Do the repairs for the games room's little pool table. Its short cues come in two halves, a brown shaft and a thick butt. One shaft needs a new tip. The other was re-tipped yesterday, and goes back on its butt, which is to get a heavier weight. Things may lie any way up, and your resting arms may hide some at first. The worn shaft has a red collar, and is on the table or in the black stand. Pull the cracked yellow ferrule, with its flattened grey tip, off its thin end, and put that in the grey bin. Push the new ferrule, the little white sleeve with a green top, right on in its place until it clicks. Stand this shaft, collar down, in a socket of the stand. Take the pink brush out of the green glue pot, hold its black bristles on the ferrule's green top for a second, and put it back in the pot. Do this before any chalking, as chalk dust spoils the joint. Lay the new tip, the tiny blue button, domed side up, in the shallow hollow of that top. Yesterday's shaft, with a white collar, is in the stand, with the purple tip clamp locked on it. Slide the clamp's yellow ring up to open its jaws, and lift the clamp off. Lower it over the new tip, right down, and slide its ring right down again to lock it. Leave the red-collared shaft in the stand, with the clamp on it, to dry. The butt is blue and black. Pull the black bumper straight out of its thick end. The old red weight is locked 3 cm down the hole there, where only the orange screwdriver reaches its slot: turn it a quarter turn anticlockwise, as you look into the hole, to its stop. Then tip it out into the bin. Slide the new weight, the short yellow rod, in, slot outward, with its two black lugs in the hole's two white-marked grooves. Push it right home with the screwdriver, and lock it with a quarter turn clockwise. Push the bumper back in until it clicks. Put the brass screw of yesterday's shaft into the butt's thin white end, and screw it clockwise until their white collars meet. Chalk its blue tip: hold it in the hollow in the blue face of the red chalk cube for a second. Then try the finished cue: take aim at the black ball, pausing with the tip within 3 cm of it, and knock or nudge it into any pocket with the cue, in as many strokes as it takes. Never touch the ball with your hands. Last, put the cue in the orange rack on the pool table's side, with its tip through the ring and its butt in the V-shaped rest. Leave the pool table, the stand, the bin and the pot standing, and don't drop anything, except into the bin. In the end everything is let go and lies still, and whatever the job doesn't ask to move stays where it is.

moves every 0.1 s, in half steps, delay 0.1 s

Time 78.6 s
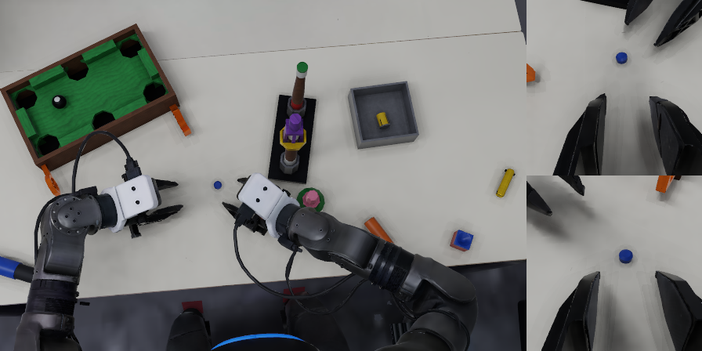C575 R488733309427550546553500585038e561699264 L467728307575557533532512406032e432697245

L494494505
L496496504
hold
hold
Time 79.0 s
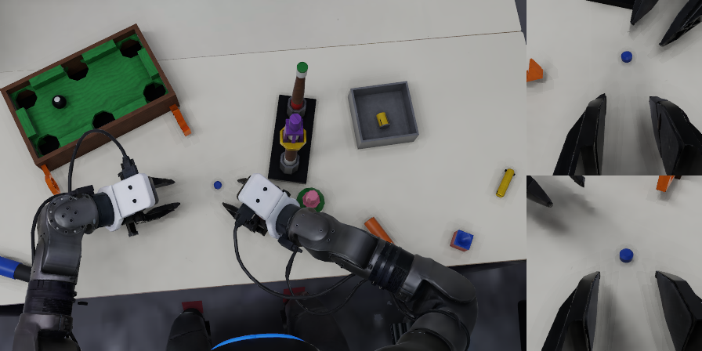C575 R488733308427550546553500585038e560699264 L467727307575557534533513406032e432696245

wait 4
R494506505
R487510511500502500500
R483514517500504500500
R480512518
R482514519500504500500
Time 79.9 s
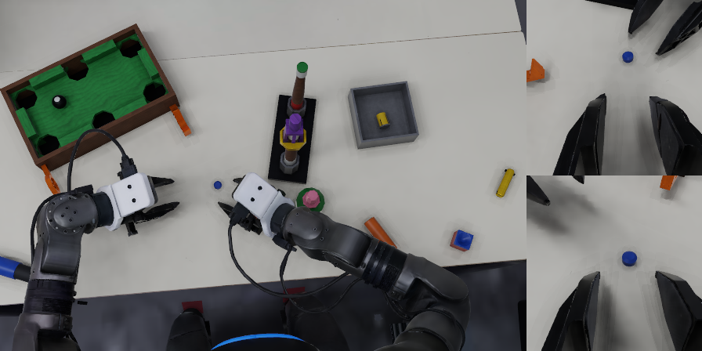C575 R486735310427550546554501584038e557700265 L467727307575557534533513406032e432696245

R482514519
R481514516500504500500
R481512516
R487508513
